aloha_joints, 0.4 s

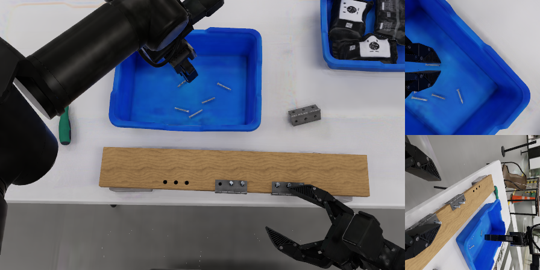R joints 4 -75 57 -125 -30 -6 -4, 243 -92 97, 44 75 -50, 86 -51 0, 80. L joints -71 13 -79 -55 50 71 -18, 545 99 47, 10 -10 -99, -73 -69 0, 14. Camera 152 5 854, 29 6 -95, 4 -100 -5
[-1.243, 0.233, -1.382, -0.956, 0.880, 1.242, -0.307, 0.13, 0.073, -1.301, 0.994, -2.186, -0.527, -0.097, -0.066, 0.77]

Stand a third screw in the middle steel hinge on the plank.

[-1.242, 0.235, -1.379, -0.956, 0.881, 1.250, -0.299, 0.13, 0.073, -1.301, 0.994, -2.186, -0.527, -0.097, -0.066, 0.76]
